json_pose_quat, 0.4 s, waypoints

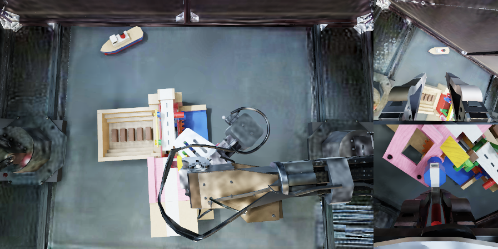R -10 -53 202, 18 -18 -97, 71 71 -1, 13. L 196 361 394, 44 -24 -86, 39 -81 43, 32. Camera 0 1 699, 12 0 -99, 1 -100 0
{"right": {"position": [-0.010, -0.053, 0.202], "rotation": [0.117, 0.378, 0.917, -0.052], "gripper": 0.013}, "left": {"position": [0.196, 0.361, 0.394], "rotation": [0.181, 0.933, 0.246, 0.188], "gripper": 0.032}}

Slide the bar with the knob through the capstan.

{"right": {"position": [-0.020, -0.046, 0.199], "rotation": [0.108, 0.373, 0.920, -0.047], "gripper": 0.000}, "left": {"rotation": [0.180, 0.933, 0.247, 0.188]}}
